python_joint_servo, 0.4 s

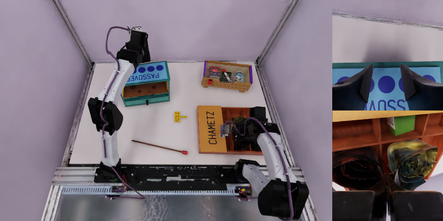R joints -8 53 36 -55 -10 -95, 192 -334 89, 33 13 -94, 95 -2 33, 0. L joints -18 119 124 -43 -21 -16, 542 187 269, 81 11 -57, 15 -99 2, 53. Camera -159 29 954, 49 3 -87, 1 -100 -2
right.servo_j([-0.132, 0.927, 0.632, -0.958, -0.166, -1.665])
right.gripper.move(0.000)
left.servo_j([-0.310, 2.068, 2.167, -0.750, -0.360, -0.285])
left.gripper.move(0.053)

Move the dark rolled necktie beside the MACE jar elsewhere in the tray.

right.servo_j([-0.131, 0.926, 0.634, -0.959, -0.166, -1.664])
left.servo_j([-0.295, 2.145, 2.255, -0.812, -0.342, -0.285])
left.gripper.move(0.054)
